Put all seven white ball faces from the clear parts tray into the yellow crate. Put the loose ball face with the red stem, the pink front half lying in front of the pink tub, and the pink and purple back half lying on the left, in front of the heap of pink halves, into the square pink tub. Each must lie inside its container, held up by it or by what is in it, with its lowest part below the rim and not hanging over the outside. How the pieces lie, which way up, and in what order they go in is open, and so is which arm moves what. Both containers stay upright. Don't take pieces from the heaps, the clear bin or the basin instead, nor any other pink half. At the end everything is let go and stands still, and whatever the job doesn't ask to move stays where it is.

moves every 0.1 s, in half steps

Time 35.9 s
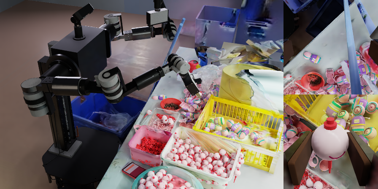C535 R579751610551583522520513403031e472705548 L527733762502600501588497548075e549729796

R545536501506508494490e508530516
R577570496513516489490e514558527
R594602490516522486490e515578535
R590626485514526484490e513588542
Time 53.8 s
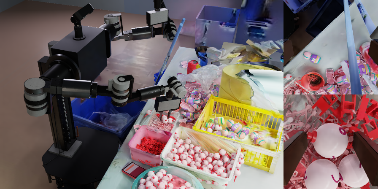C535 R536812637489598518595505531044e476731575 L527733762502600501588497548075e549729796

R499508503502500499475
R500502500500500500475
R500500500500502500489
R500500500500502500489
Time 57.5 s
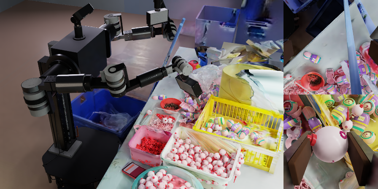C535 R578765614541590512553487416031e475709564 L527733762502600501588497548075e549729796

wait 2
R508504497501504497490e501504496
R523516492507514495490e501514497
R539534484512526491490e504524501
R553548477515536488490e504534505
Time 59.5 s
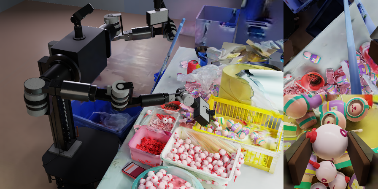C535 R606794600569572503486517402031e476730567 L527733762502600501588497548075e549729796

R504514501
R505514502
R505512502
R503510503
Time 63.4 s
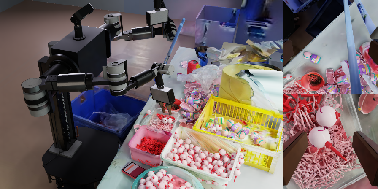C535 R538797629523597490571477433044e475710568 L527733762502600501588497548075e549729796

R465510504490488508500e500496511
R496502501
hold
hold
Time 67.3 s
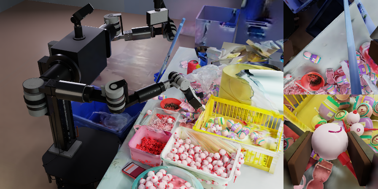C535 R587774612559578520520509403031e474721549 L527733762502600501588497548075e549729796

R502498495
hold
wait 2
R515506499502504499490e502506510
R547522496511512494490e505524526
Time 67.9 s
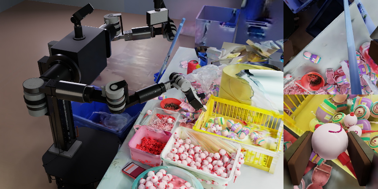C535 R591775611561577520517512402031e474723551 L527733762502600501588497548075e549729796

R575544490519520489490e508542540
R582568479521526488490e506554551
R570584471517528489490e505554556
R547584470512524493490e501546549
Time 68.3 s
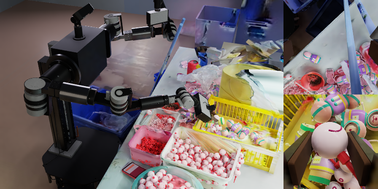C535 R607789605571568517500525403031e475732560 L527733762502600501588497548075e549729796

R522558484508514497490e501530532
R505524496e500510513
R500504500
hold
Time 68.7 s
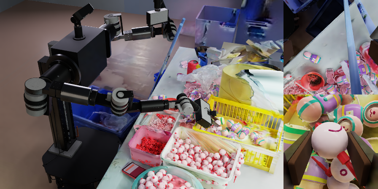C535 R609794604572567516496527404031e475736564 L527733762502600501588497548075e549729796

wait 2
R503506501
R507512502
R505514502
R503512503
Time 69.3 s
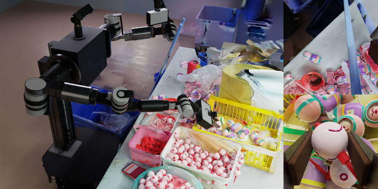C535 R610796604573567516496527404031e475736567 L527733762502600501588497548075e549729796

R505510502
R505510502
R503508503
R499504503500500500514
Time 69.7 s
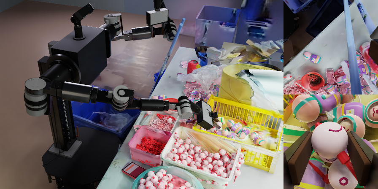C535 R611798604573567516496527404035e476735572 L527733762502600501588497548075e549729796

R498502501500500500514e500506494
hold
hold
hold
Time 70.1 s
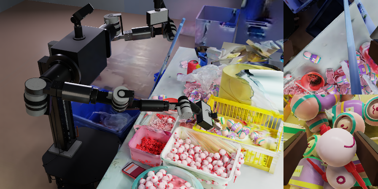C535 R611798604573567516496527404044e476736571 L527733762502600501588497548075e549729796

hold
R495490498
R490478497
R490476495
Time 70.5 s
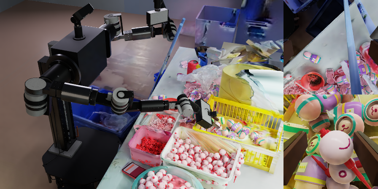C535 R609795604573567516496527404044e475736566 L527733762502600501588497548075e549729796

R494486496
R501496496
hold
hold
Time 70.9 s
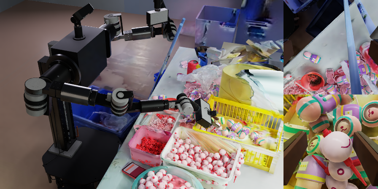C535 R609794604573567516496527404045e475735563 L527733762502600501588497548075e549729796

hold
R494488506497494503500e502490499
R473456525486480509500e503466490
R445424541477466513500e503442478
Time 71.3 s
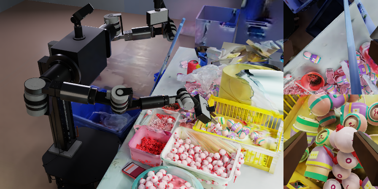C535 R606790607568571518502522403045e476732563 L527733762502600501588497548075e549729796

R420410544470456517500e499428468
R404418535466454519500e497424474
R409434524472460516500e495434474
R439460507481476511500e495458485
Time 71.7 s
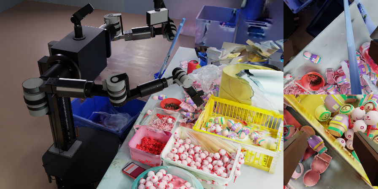C535 R584773615549585519535501406045e475717557 L527733762502600501588497548075e549729796

R479484501494492502500e497484492
hold
hold
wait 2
R491508505496496501500e500500506
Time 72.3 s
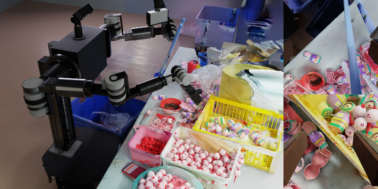C535 R582772615548585519537500407045e475715557 L527733762502600501588497548075e549729796

R469532520488482509500e502502518
R443558536478468516500e504506535
R421574546471456521500e505510545
R403580550471448525500e503510550
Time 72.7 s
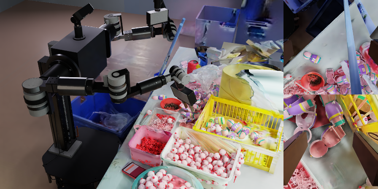C535 R570783621534593515559491419045e475716563 L527733762502600501588497548075e549729796

R395576546472444527500e502510552
R399566538473444527500e501510551
R411552530478452523500e499508545
R431536521485462518500e499506532
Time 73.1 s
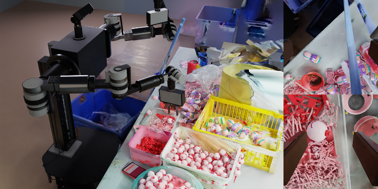C535 R547799630508600504589494455045e476718574 L527733762502600501588497548075e549729796

R459520510491478512500e499504522
R487508505497494503500e499502509
hold
hold
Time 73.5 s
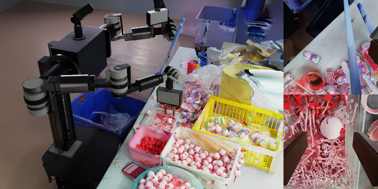C535 R543800631505600502592496461045e476719576 L527733762502600501588497548075e549729796

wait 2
R500512500500494500500
R500524500500490500500
R500528500500490500500
R500520500500492500500
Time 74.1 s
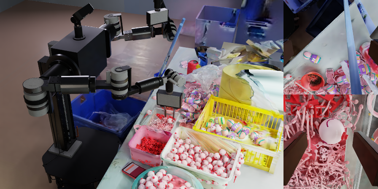C535 R543805631505600502594496467045e476721576 L527733762502600501588497548075e549729796

R500518500
R501524502
R501528502
R500526500e499530504
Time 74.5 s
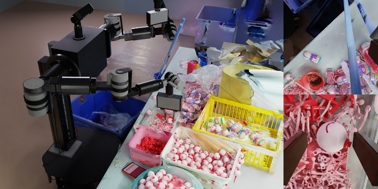C535 R544810631505600502595496468045e476724576 L527733762502600501588497548075e549729796

R500522500e499528504
R501518502
R500508500501500502475
R501502502500500500475
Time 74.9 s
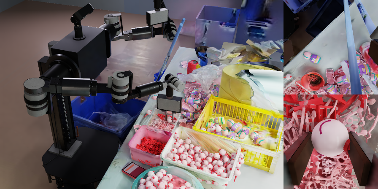C535 R543812631504600503595497468031e476728577 L527733762502600501588497548075e549729796

R502502499500500500489
R502502499500500500489
R500496500500500500489
R500486500
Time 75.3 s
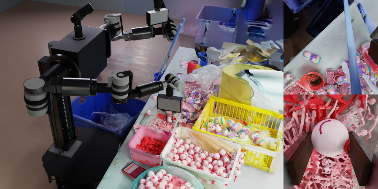C535 R544812631504600502595497468031e476727577 L527733762502600501588497548075e549729796

R500476500
R499474498
R499472498
R500472500
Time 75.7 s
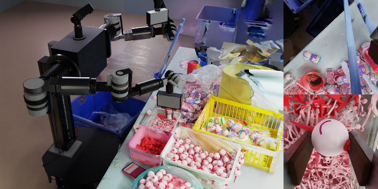C535 R543807631504600502595497468031e476724576 L527733762502600501588497548075e549729796

R500472500
R500476500e501500497
R502488499e499506498
hold
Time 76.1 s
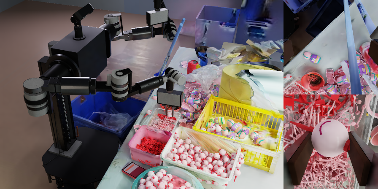C535 R543802631504600502594497467031e476723575 L527733762502600501588497548075e549729796

hold
hold
R508496499501504497490e501498496
R533482492505518490490e501494485
R563462481513538483490e501488472
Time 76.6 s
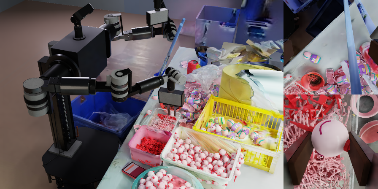C535 R547801630508600504592494461031e476723574 L527733762502600501588497548075e549729796

R588444473520550478490e501482461
R601428462525558474490e499480456
R603416455529560475490e499478449
R598412452530556477490e496478455
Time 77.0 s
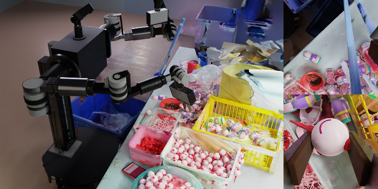C535 R568785623531594514565490424031e476719565 L527733762502600501588497548075e549729796

R586416454528550477490e495480457
R562430461524538483490e495484463
R535456474516522490490e496492478
R513484489505506496490e499498492
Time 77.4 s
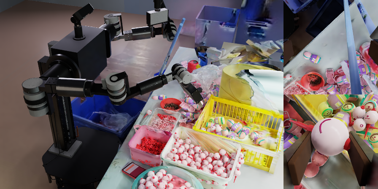C535 R583770615548586519539498408031e475715558 L527733762502600501588497548075e549729796

R501498497
hold
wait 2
R510504498504504499490e501504502
R536520493511516494490e502520506
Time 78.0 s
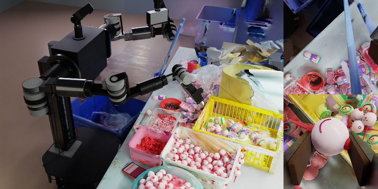C535 R585771614550584519535500406031e475717558 L527733762502600501588497548075e549729796

R559542487519528489490e504540511
R574560480524534485490e504552511
R576572470526536484490e502558518
R567576467527536486490e500560519
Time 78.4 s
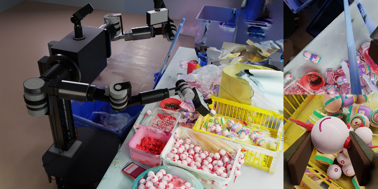C535 R602784609565573519511516402031e476727561 L527733762502600501588497548075e549729796

R554572466523534487490e499556520
R537562472518526491490e497544516
R517540483511514496490e497526510
R505514496e499510503
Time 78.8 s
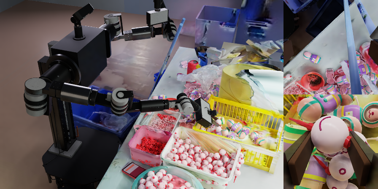C535 R609794604572567516496527404031e475735564 L527733762502600501588497548075e549729796

R500504500
hold
hold
hold
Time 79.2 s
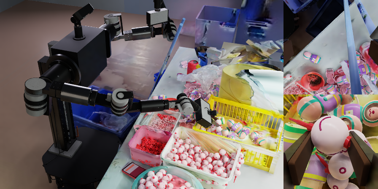C535 R609794604572567516496527404031e475736564 L527733762502600501588497548075e549729796

R503506501
R504512501
R505514502
R503514503
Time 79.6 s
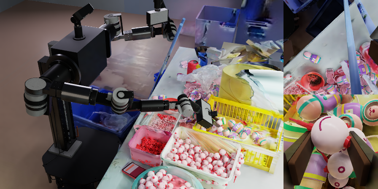C535 R610795604573566516496527404031e475736567 L527733762502600501588497548075e549729796

R503516501
R500500500500500500490
R500500500
R500502494
